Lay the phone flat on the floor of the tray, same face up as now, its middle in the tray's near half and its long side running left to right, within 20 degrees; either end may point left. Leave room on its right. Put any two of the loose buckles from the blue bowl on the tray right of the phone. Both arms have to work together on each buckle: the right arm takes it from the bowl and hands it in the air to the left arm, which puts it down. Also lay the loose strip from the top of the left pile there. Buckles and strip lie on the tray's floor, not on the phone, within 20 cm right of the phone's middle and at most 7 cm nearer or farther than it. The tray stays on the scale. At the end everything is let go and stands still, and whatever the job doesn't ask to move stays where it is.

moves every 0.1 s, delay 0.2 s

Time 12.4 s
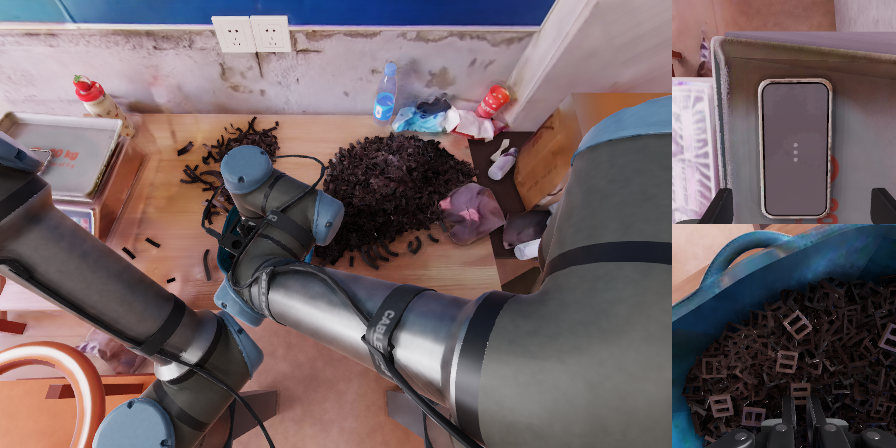C564 R466679318495600496414498551011 L308641371500600500511500599088

R498466501
R492445504498505505490 L515494497500499497495
R486436507495509509490 L529488494499499495495
R480428510492515514490 L551480491499498491487
R477426511491517516490 L561476489499498489491
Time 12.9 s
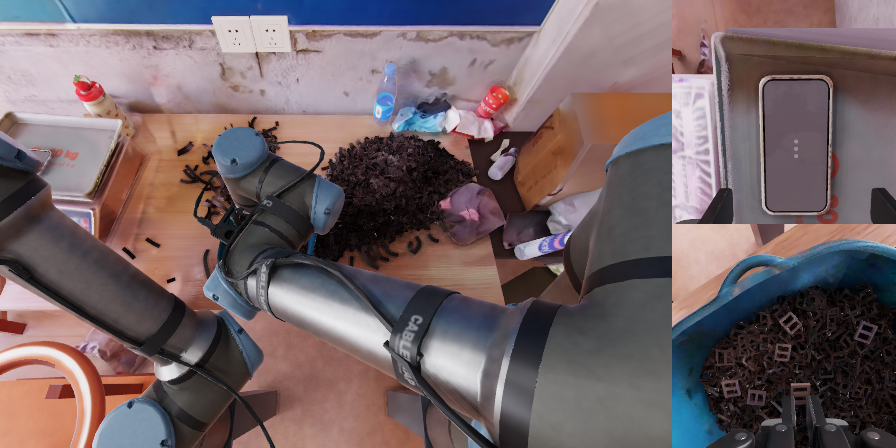C564 R464664320490599493417496555011 L312639370503600500510500600083

R470429515490520518490 L569472488500497488482
R464432518489520519490 L569472487500498488490
R453443524488521520490 L570472488500498488482
R446453528487522521490 L570472487499498487491
R438468533487523522490 L570472488499497488483
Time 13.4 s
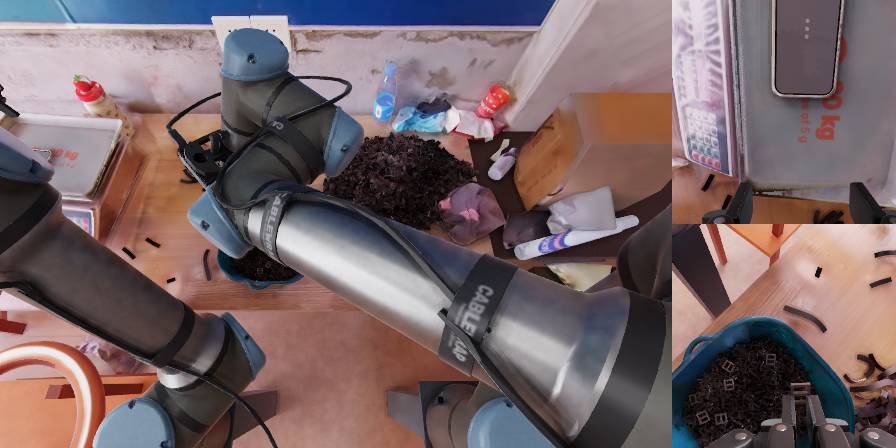C564 R450633327460591485439486578011 L342627364521598500507499600065

R436475535487524522490 L570472487499497488491
R433484536487523522490 L570472487499497488483
R433487537487522521490 L569472487499498488491
R434491536488520519490 L567474488500498488483
R435491536489520518490 L566476489500498488490
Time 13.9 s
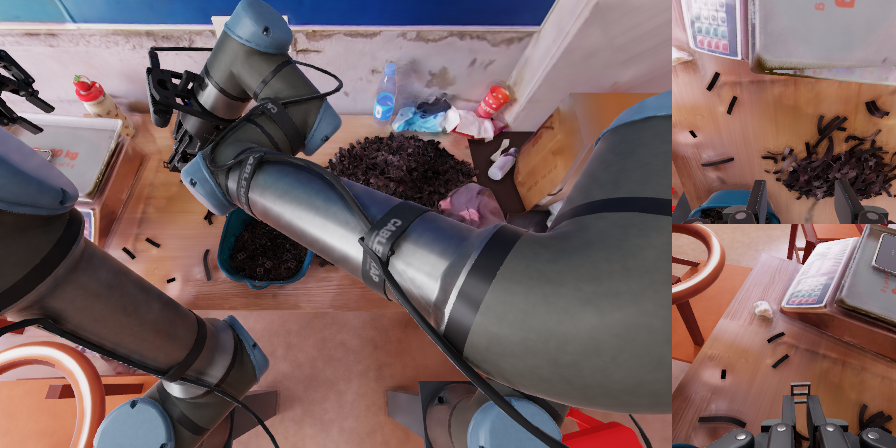C564 R421623343427568489476490597011 L373614358539592499502500600040

R449493527491515514490 L552491492500498491489
R462495520493512511490 L540504495499499495500
R482497509497505505490 L525518497
R491498504499503502490 L520520499
R499498500 L510515500
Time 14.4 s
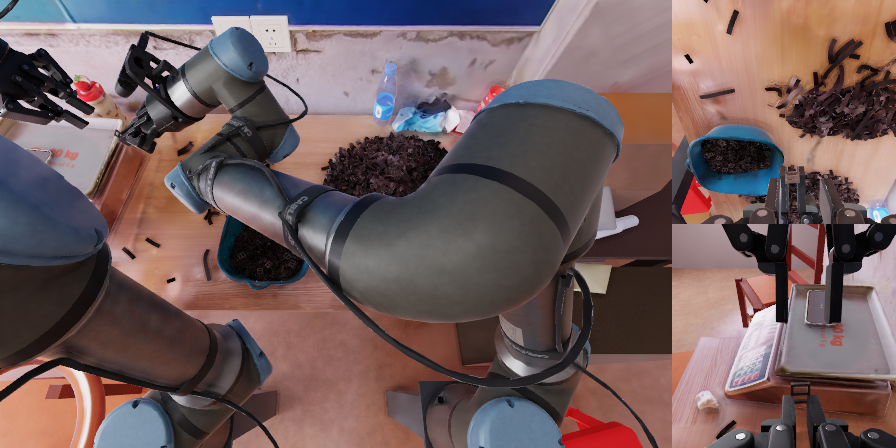C564 R400621354414550500500501600011 L395611354550587500500500600028

R499498500 L505506501
R499498500
R500498500
R500497500
R500498500
R500498500
R500498500
R500498500
R500498500
R500498500
R500498500
R500498500
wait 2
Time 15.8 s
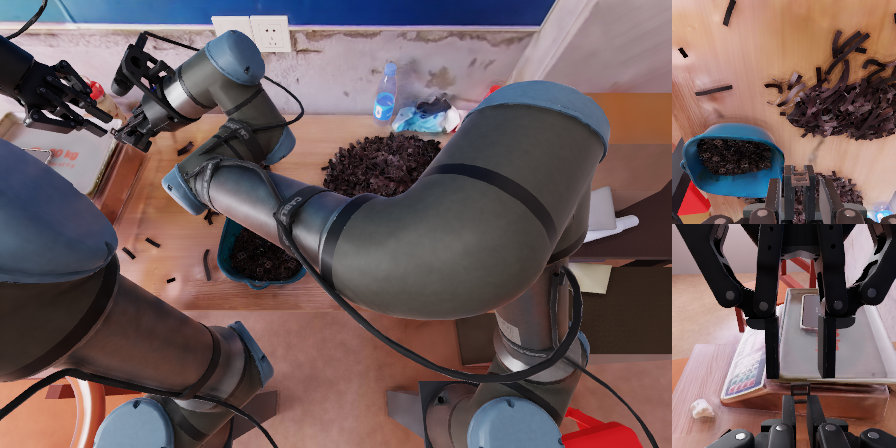C564 R400620355414551500500501600011 L398615355550587500500500600028

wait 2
L502503500
L503507500
L504508500
L503506500
L502503500501500500472
L501502500500500500472
L501500500500500500472
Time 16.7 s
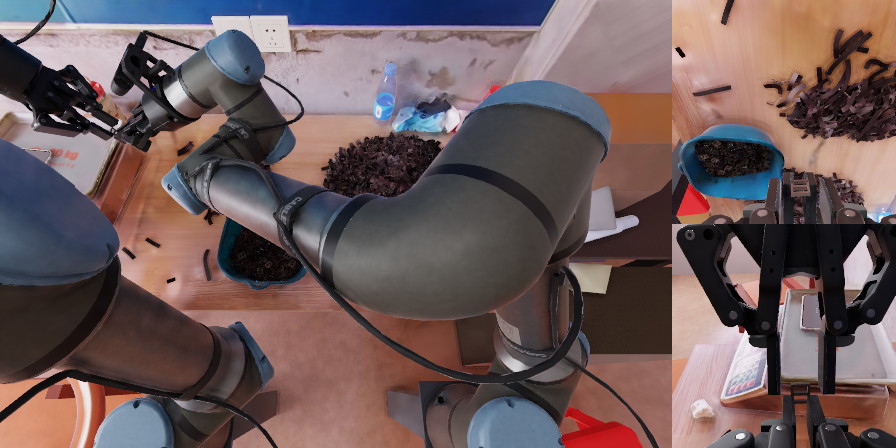C564 R400620355414551500500501600011 L399617355550587500500500600028

L500500500500500500487
L500500500500500500489
L500500500500500500489
R499500500500500500514 L500500500500500500489
R500500500500500500512
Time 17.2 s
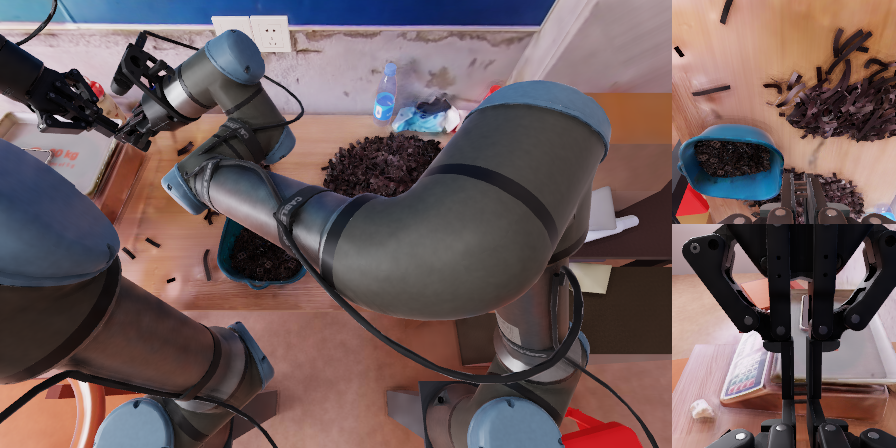C564 R400620355414551500500501600011 L399617355550587500500500600011

R500500500500500500512
hold
R501502500 L491491500
R501503500 L482482500
R514505491503495494500 L460485502500501498490
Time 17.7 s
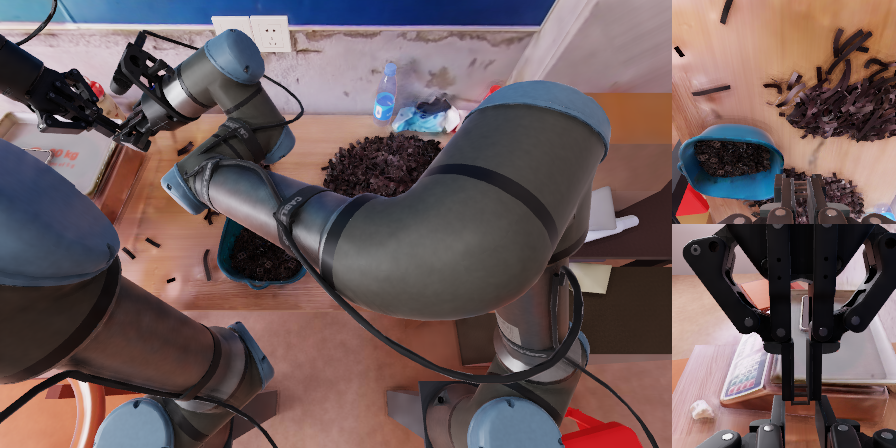C564 R400620355414551500500500600023 L399617355550587500500500600011

R527506482505490489500 L445495505500503497490
R547509469509483479500 L430505507500504496490
R556510463511480475500 L427507507500504497490
R564512458513478471500 L426515507500503496490
R564513458513478471500 L428520507500504496490
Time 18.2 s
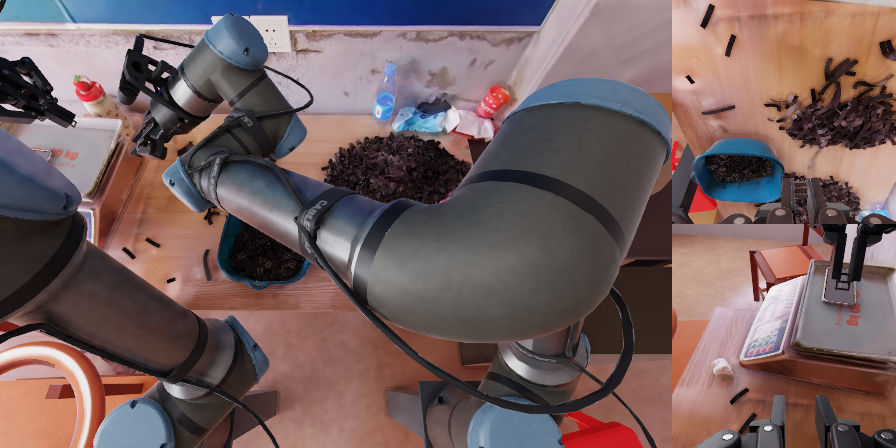C564 R414623345428569492482493598023 L375614357554584498504500600011

R562518459513477470500 L434533506499503496490
R560523462513476470500 L439542505499503497490
R555533465512478472500 L453556504499502497490
R553539467511480475500 L462563503500502498490
R547550469509484479500 L473568502
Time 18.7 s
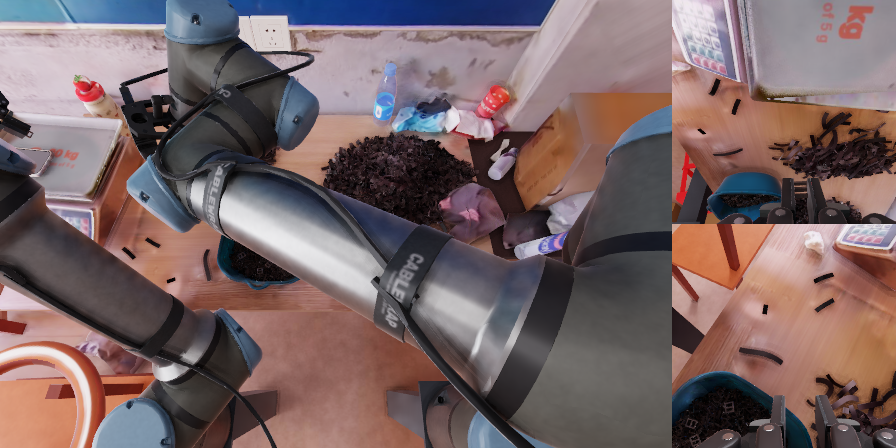C564 R441632327470595490444492583023 L346629361558581495508500600011

R544555472508486481500 L475568501500501498490
R537562476507488483500 L483553500
R532562480506488485500 L488539500
R523551486505491489500 L495524499
R518540490504493491500 L498521499
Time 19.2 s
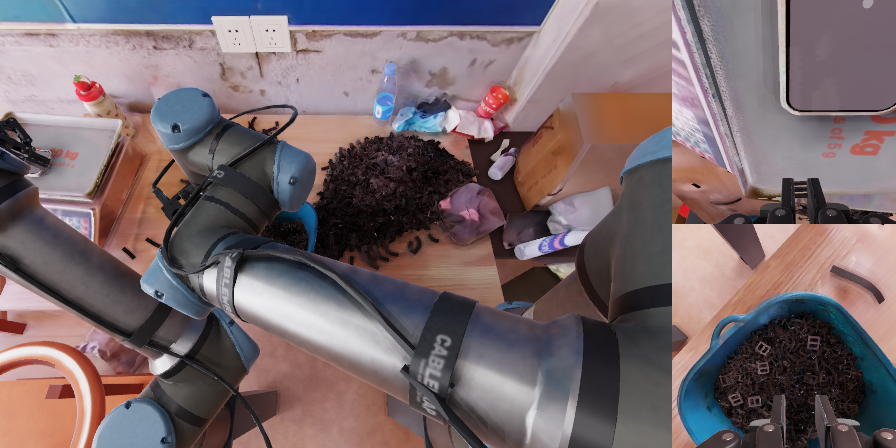C564 R460656315501600499426502568023 L336655362560580494510500600011

R508520495502497495500 L499511499
R504510498500498497500 L499505499
R500502500
hold
hold
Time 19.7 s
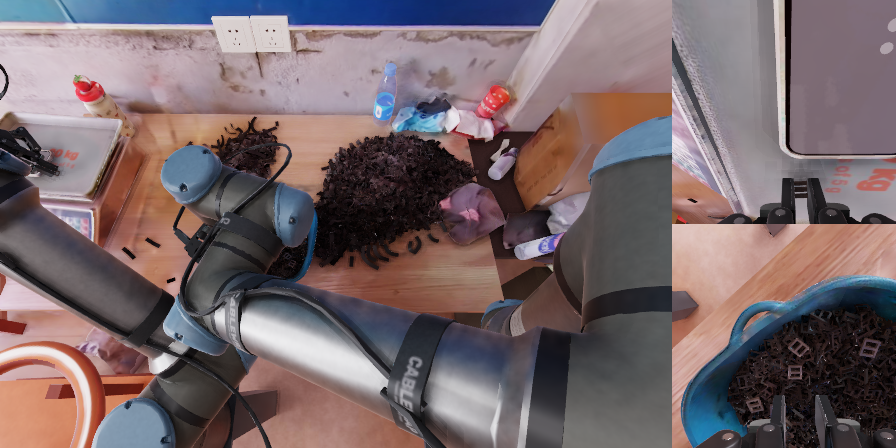C564 R464666312509600502422506563023 L336660362560580494510500600011

hold
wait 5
R502512500 L500500500500501500517
R503525500 L500500500500501500517
R504528500 L500500501500500500517
R504521500 L501500501500500500509
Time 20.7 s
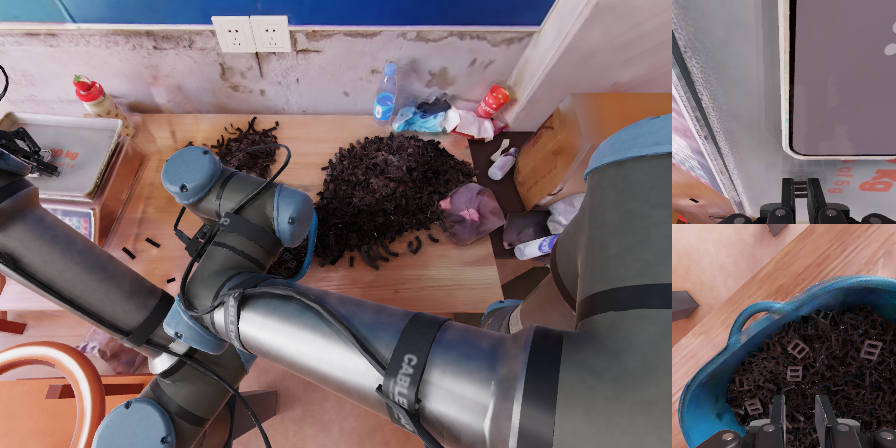C564 R464670312509600502422506563023 L335660361560580494511500599020

R503515500 L500487501
R502515500 L500475501
R501509500 L495459502501500505500
R501504500 L491453502501500509500
L490458502501500511500
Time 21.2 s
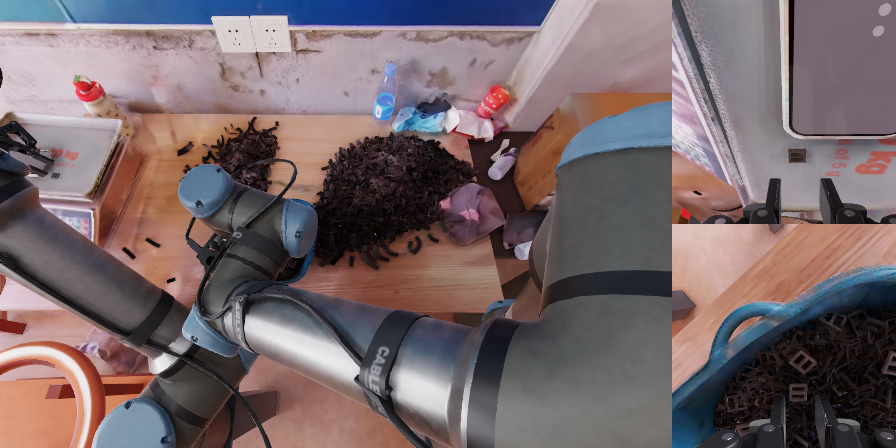C564 R465677312509600502422506563023 L335654361559580494511500599028

L492468502501500509500
L496483501501500505500
L498491501
hold
hold
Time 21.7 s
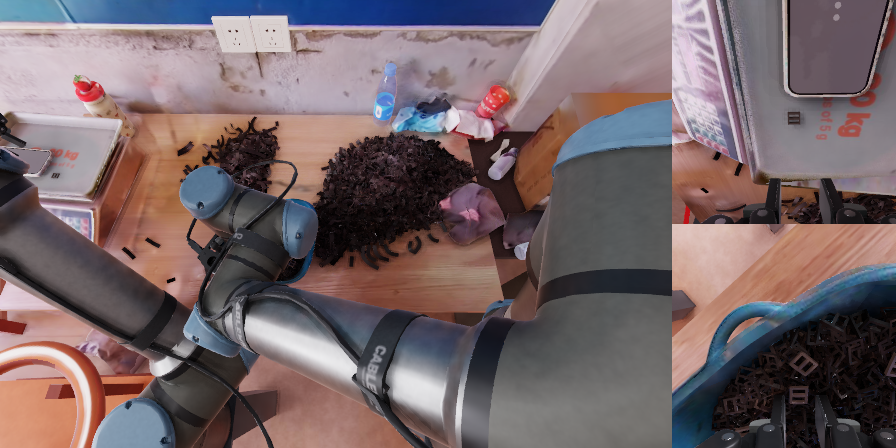C564 R465677312509600502422506563023 L332641362550587495511500599028

hold
hold
R501500500500500501477
R501500500500500501477
R501500500500500500478
R500500500500500500490
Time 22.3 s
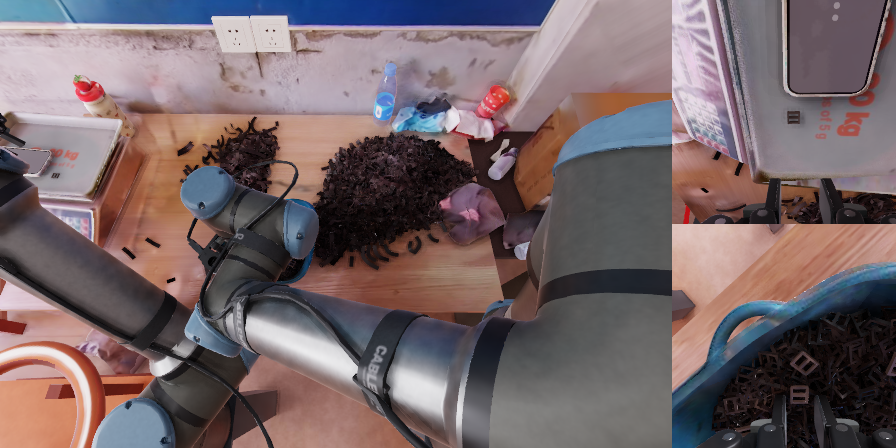C564 R466677312508600502422505563010 L332641362550587495511500599028

R500500501500500500490
R499500501500500500490
R499484500
R498467500
R492446503498504506490
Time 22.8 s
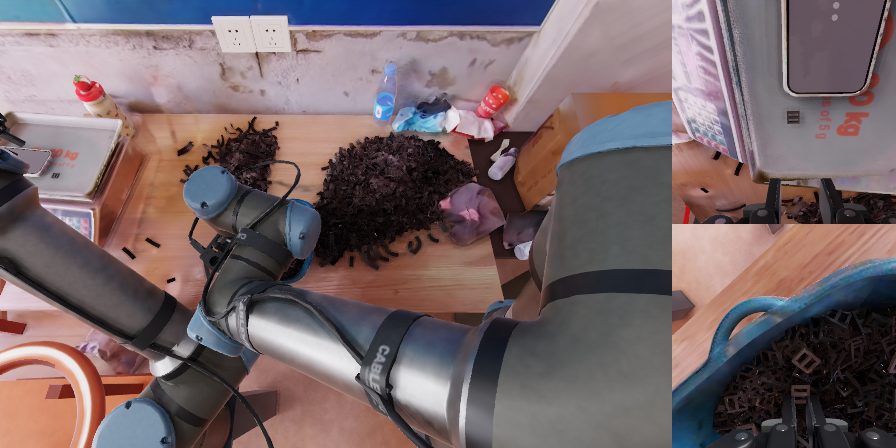C564 R466677312509600502422506563010 L332641362550587495511500599028

R486437507496508512490
R479430511493514518490 L512494499
R476428513491516520490 L524488497500499500500
R468432519490518522490 L543477495500498500500
R462436523490517523490 L552472494500497500500
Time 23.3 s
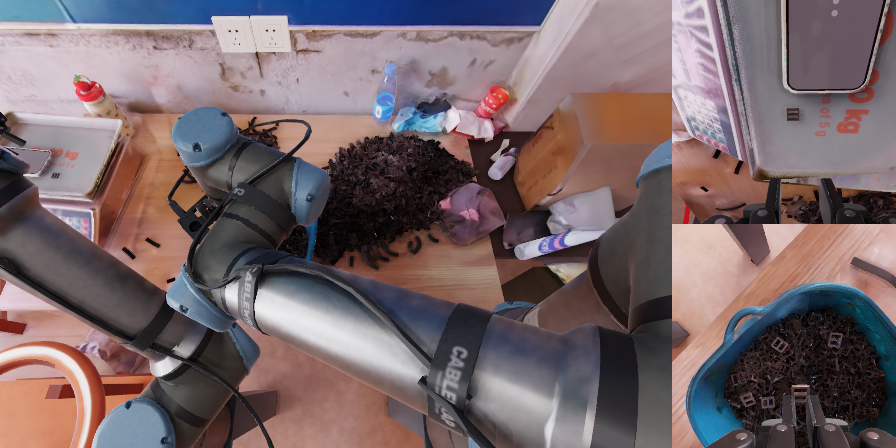C564 R459649315490599494432497573010 L336639361550587495510500599028

R451448530490519525490 L560468493500497500500
R445458534489520526490 L560468493500497500500
R439472539488521526490 L560468493500497500500
R437479540488520525490 L559468494500497500500
R435488542489519524490 L560468493500497500500
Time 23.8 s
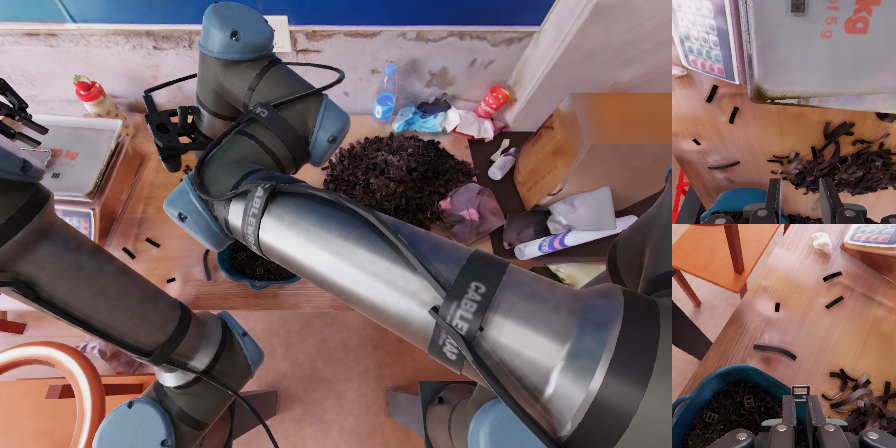C564 R438626329450586488460489591010 L361625358550587497506500600028

R434490542490518523490 L561467493500497500500
R435493542490517522490 L558471493500497500500
R437493540490517522490 L555476494500497500500
R451495532492513517490 L543492495
R464496524494510513490 L534505497
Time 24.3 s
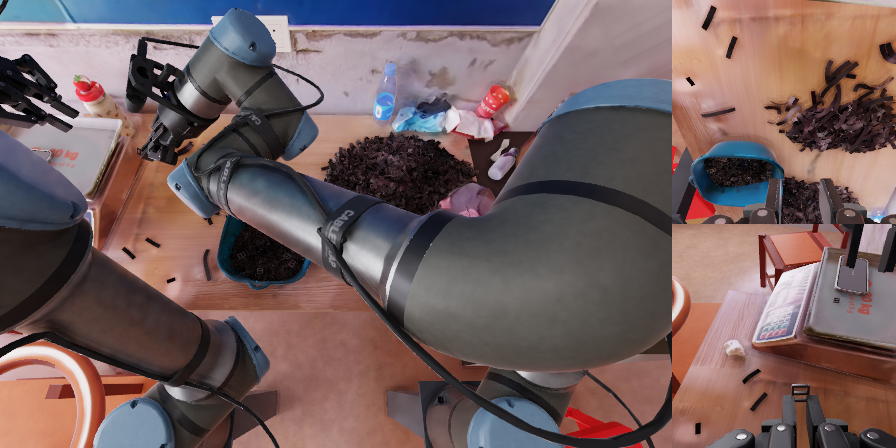C564 R409621348420559495491496600010 L387611355550587500501500600028

R482498511497504506490 L521517499
R492500504499502502490 L517519500
L508513500
L504506500
hold
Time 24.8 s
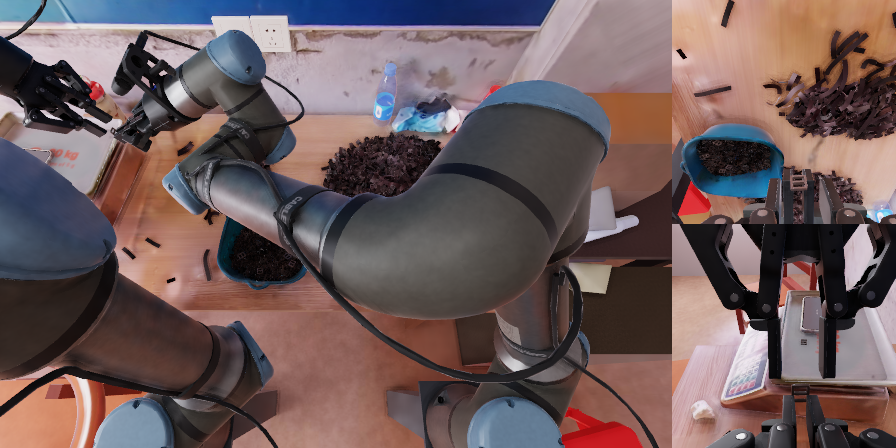C564 R400620354414550500500500600010 L398616355550587500500500600028

hold
L501502499
L502503499
L503503499
L502502500
L502502500500500500472
L501501500500500500472
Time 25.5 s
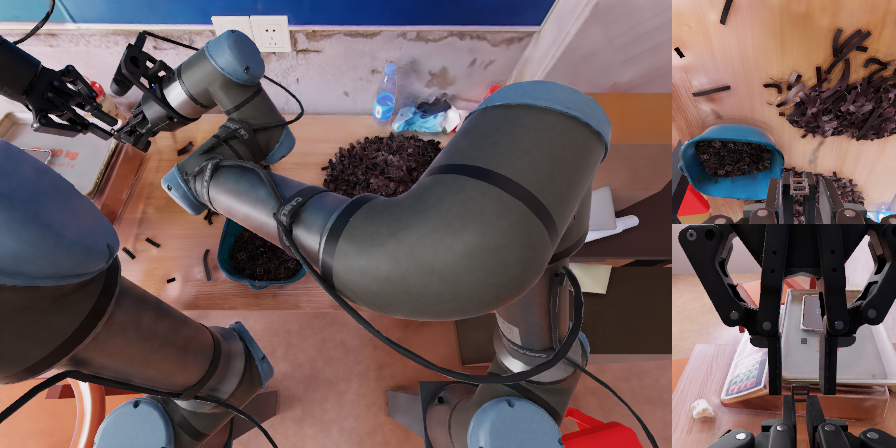C564 R400620354414551500500500600010 L399617355550587500500500600028

L501501500500500500473
L500500500500499500487
L500500500500499500490
L500501500500500500490
R500500500500500501514 L500501500500500500490
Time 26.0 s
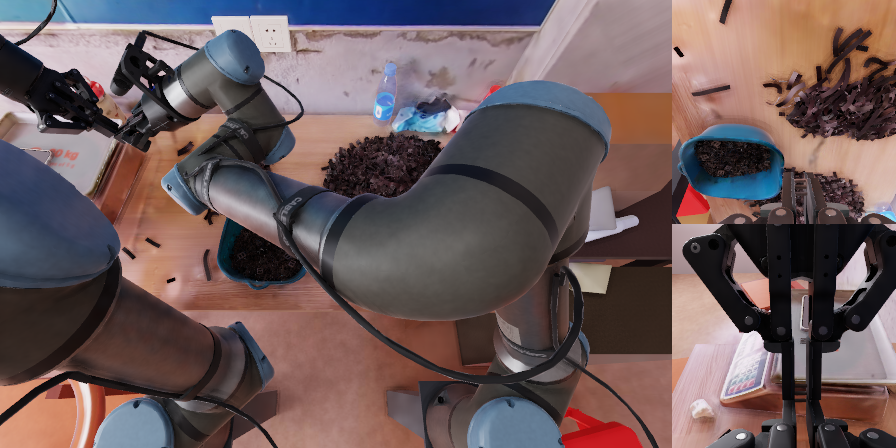C564 R400620354414551500500500600010 L399617355550587500500500600011

R500500500500500501513
R500500500500500501513
hold
R500503500 L492492500
R501504500 L484483500
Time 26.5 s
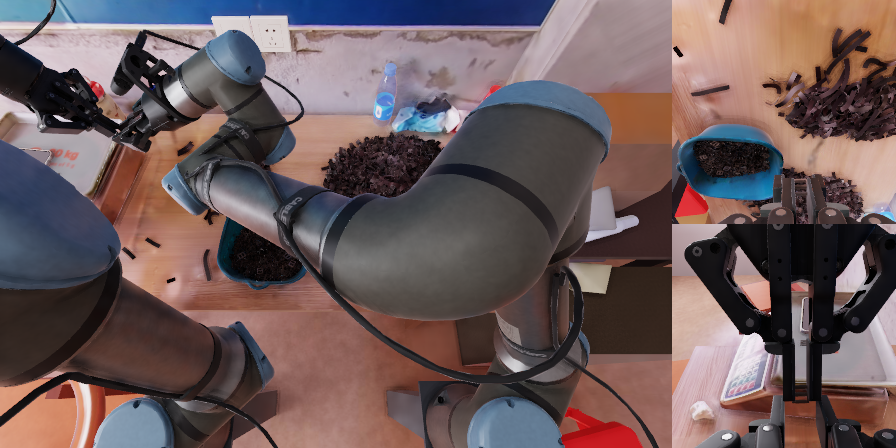C564 R400620354413550500500500600024 L399617355550587501500500600011

R515503498499502497505 L463485503500502498490
R530502496499504495505 L450496505499503497490
R552498493498507492514 L435506507499504496490
R563495492498509491509 L432509507499503496490
R572494490498510490518 L431518507500504495490
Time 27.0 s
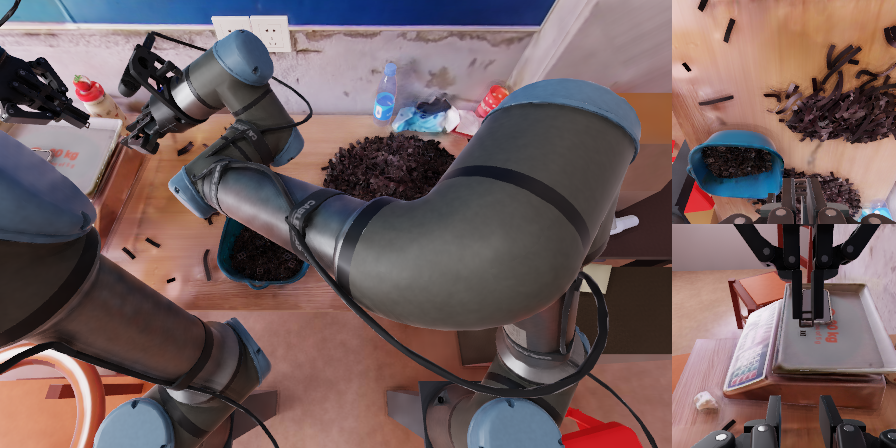C564 R408620353416554503504501600029 L383613356552585498503500600011

R572494490498510490510 L434525507500504495490
R572494490498510490518 L443540506500504496490
R572494490498510490510 L450549505500503497490
R573494490498510490519 L464560503
R573495490498511490509 L471564502500501498490
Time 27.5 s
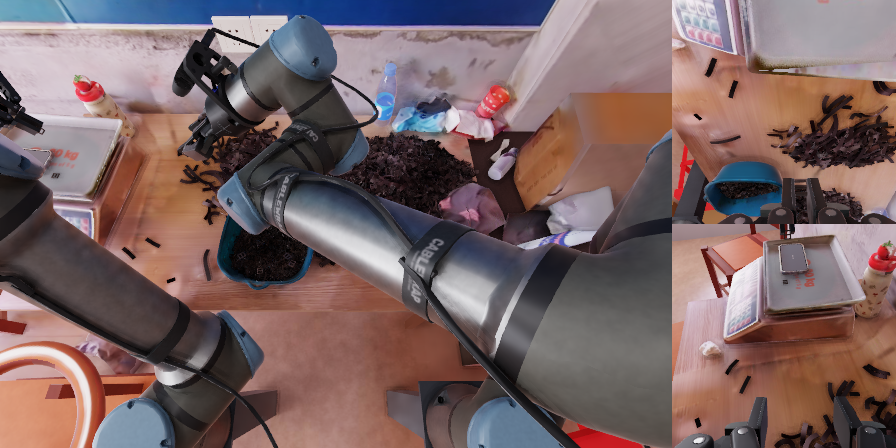C564 R441616348426566513520502598056 L356626360558581495508500600011

R573494490498511490519 L479565501
R573494489498510490509 L481564501499501498490
R571494490498510490518 L487549500
R568495490498509490509 L491536500
R552497493498508492512 L496522499
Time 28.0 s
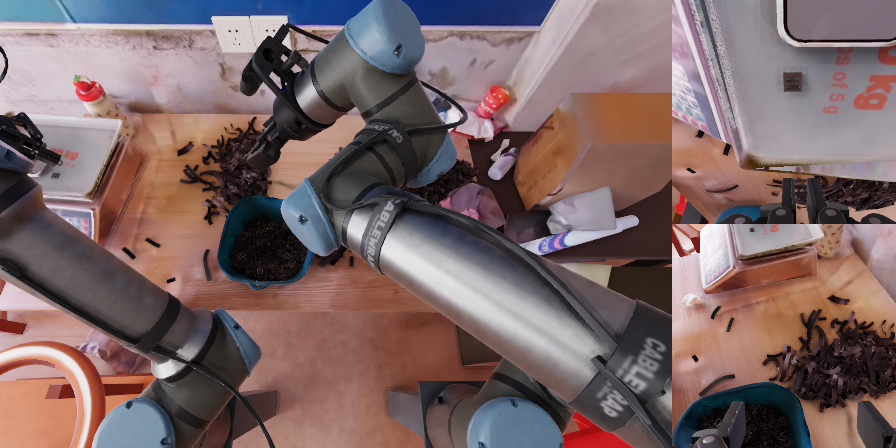C564 R473613343440577521535501594076 L345654361560580494510500600011

R538498494498505495500 L498519499
R518501498499503498500 L500511499
R509502499 L499506499
R501502500 L499502499
L499502499
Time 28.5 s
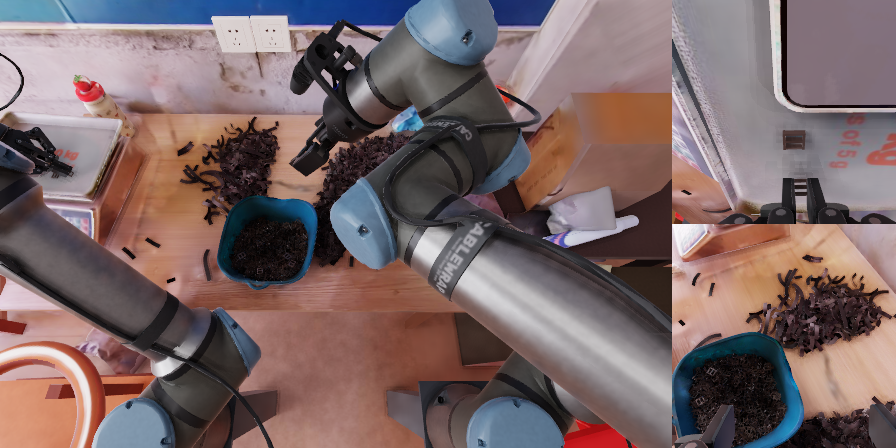C564 R489612340447582524542500591087 L344660361560580494510500600011

hold
hold
hold
hold
L500500500500501500518
L500500500500501500518
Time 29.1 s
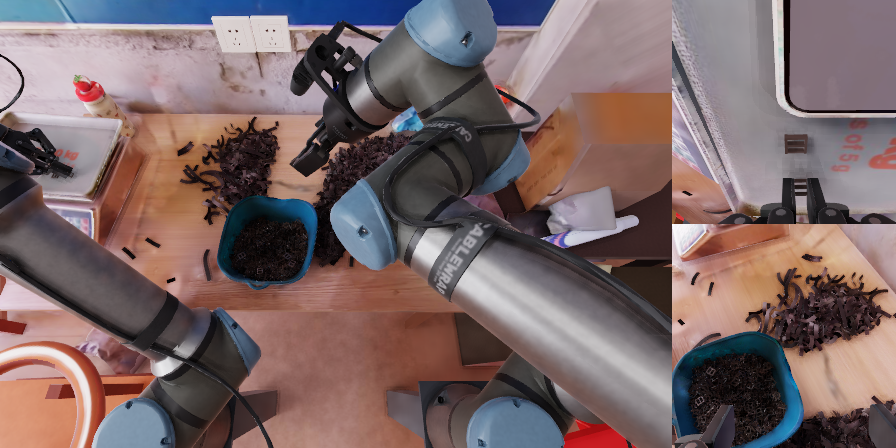C564 R489612340448582524542500591087 L344661361560580494510500600011

L500499500500500500518
L501499500500500500509
L501483500
L502467500
L512447504
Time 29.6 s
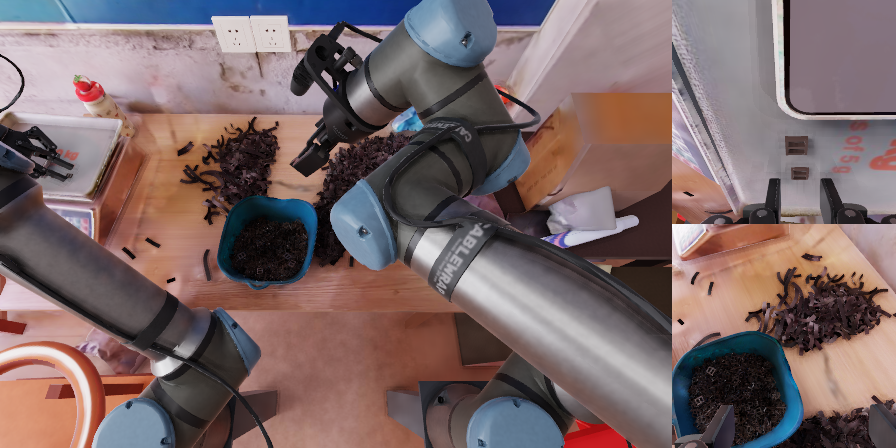C564 R489612340448582524542500591087 L344660361560580493510500599028

L524440508501501502500
L545452515502503507500
L558470519503504512500
L569489521503505514500
L570495522503505513500
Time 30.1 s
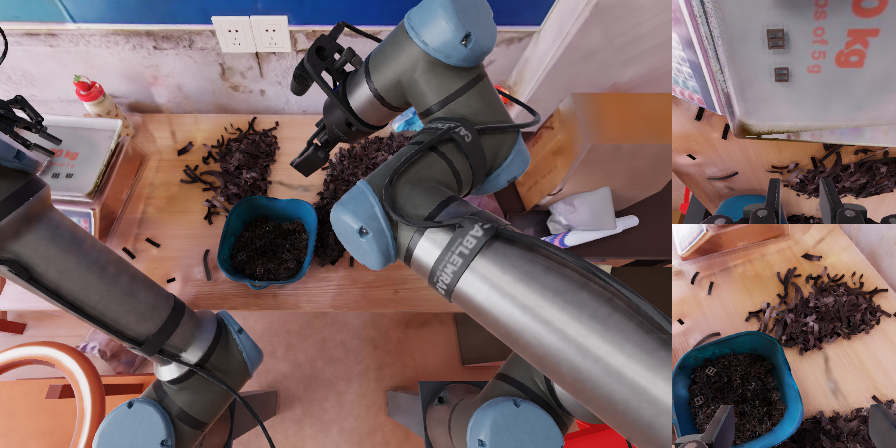C564 R489612340448582524542500591087 L357640365554584493514499599028

L571499522503505512500
L571499522503505512500
L571499521503505512500
L571499521503505512500
L571499522503504512500
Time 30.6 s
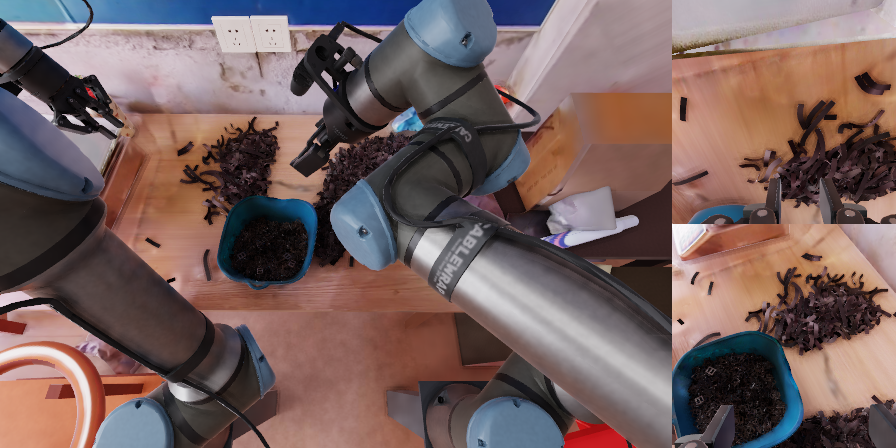C564 R489612340448582524542500591087 L389639375535593494522498598028

L571499522503504512500
L570499522503504513500
L570499521502505513500
L569505521503505513500
L569512521503506513500
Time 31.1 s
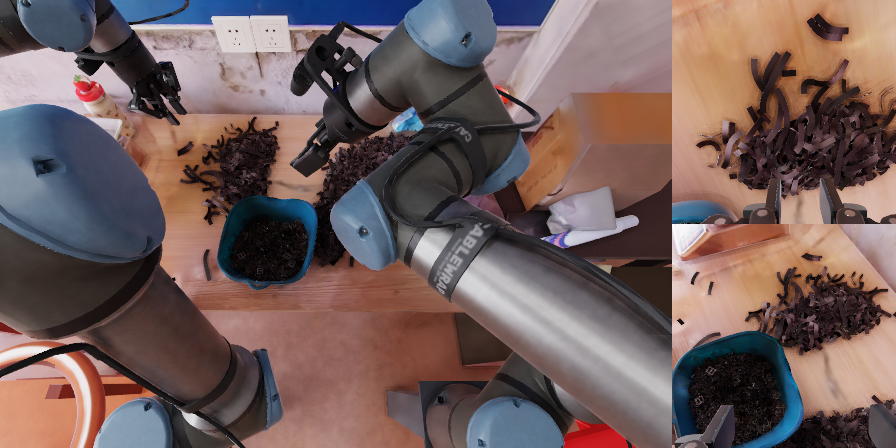C564 R489612340448582524542500591087 L421639385516599497529499596028

L560532518503505511500
L552546515502503509500
L532561509501501504500
L520565505
L506555501
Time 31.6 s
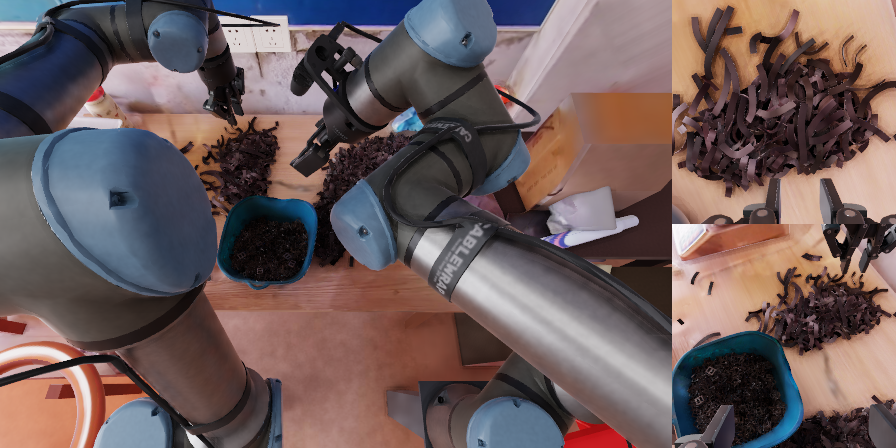C564 R489612340448582524542500591087 L446653393500600500535500594028

L504541500
L501520499
L501509499
hold
hold
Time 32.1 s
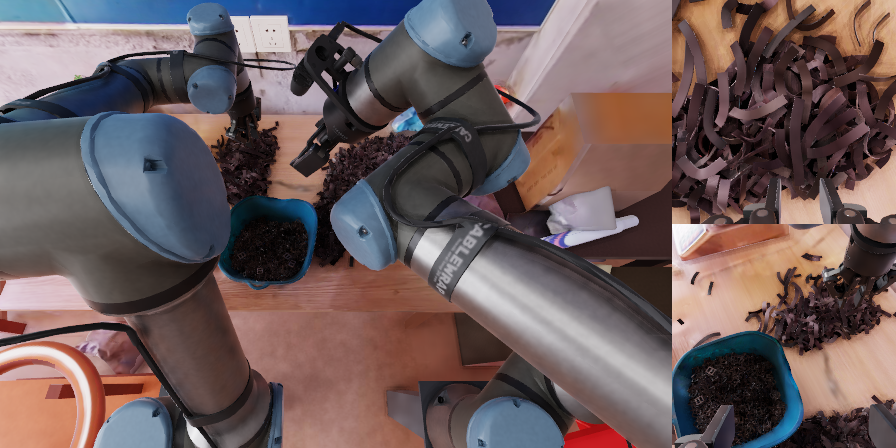C564 R489612340448582524542500591087 L448670393500600500535500594028

L495513501500498500500
L488525503500496500500
L487530503500496500500
L491524502
L497519500
L499517500
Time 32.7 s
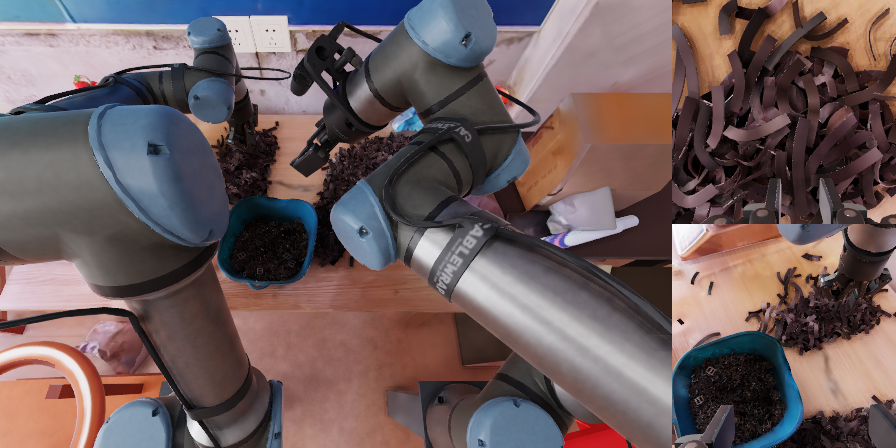C564 R489612340448582524542500591087 L444679394500600500532500595028

L500510500
L500505500
hold
hold
L500500499500500500472
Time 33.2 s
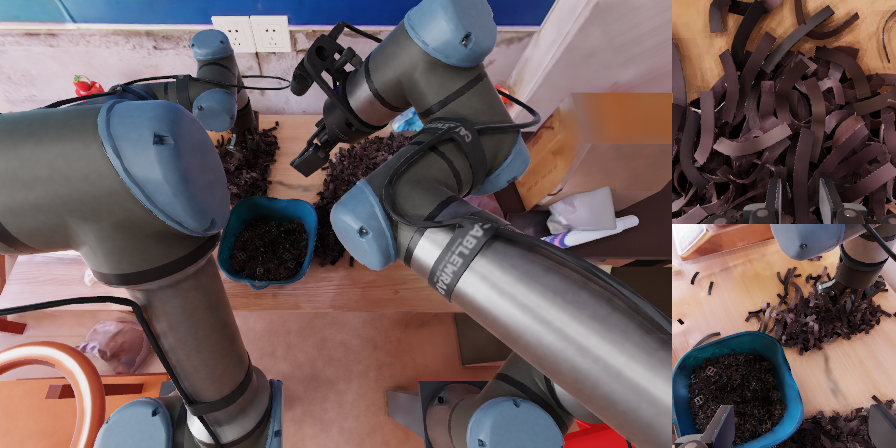C564 R489612340448582524542500591087 L444683394500600500532500595028

L500500499500500500472
L500500500500500500473
L500499501500500500487
L499499501500500500492
L499500500500500500492
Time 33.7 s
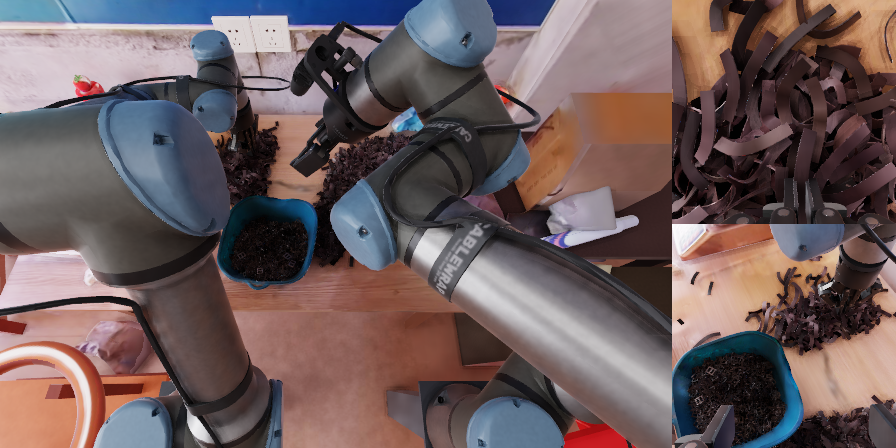C564 R489612340448582524542500591087 L444683394500600500532500595008

L500485500500500500492
L500470500
L501446500
L501434500
L496426500
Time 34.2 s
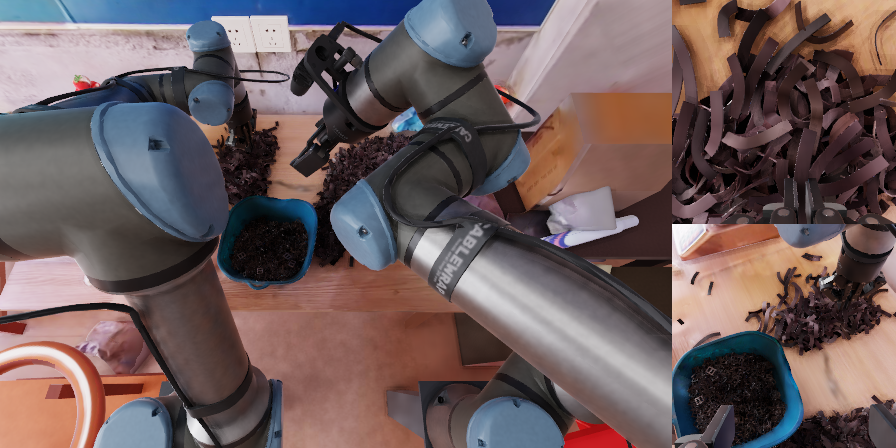C564 R489612340448582524542500591087 L443675394500600500532500595008

L492427499
L474436495500499500492
L460444491500497500492
L441465487500496500492
L435480486500495500492
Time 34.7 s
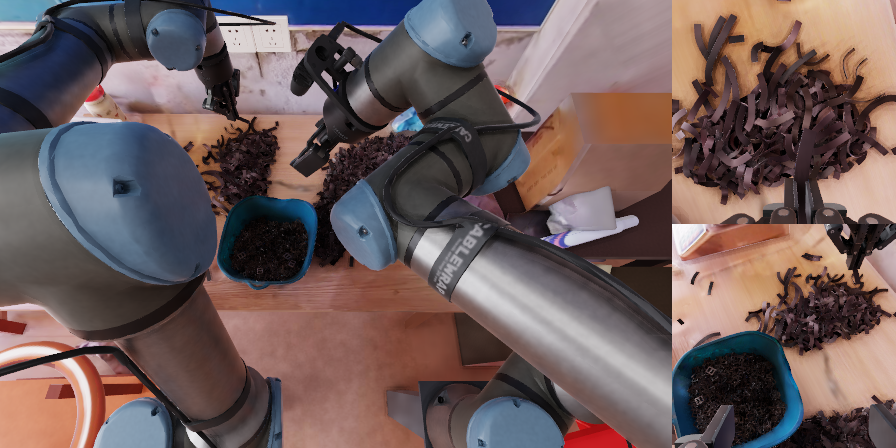C564 R489612340448582524542500591087 L436644393500600499530500595008

L429494484500496500492
L430498484500496500492
L429500484500496501492
L429501485500495501492
L429501484500495500492
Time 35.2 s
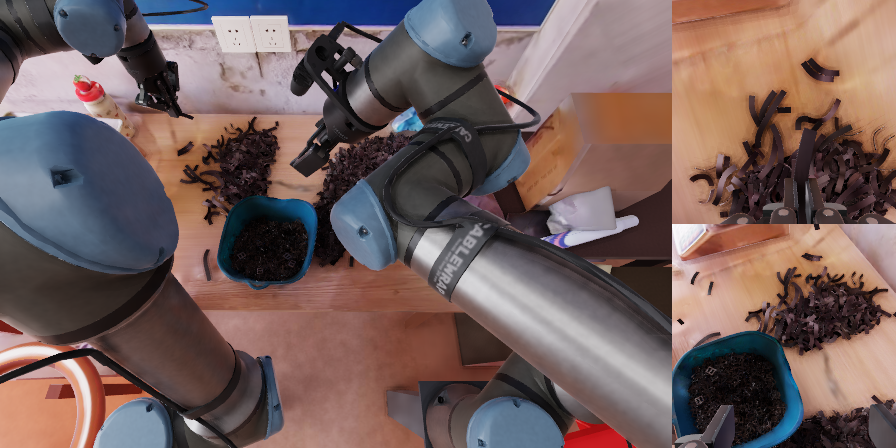C564 R489612340448582524542500591087 L405640386500600499524500597008

L429501484501496500492
L430501485500496500492
L430501486500496500492
L429501485500496500492
L429502484500496500492
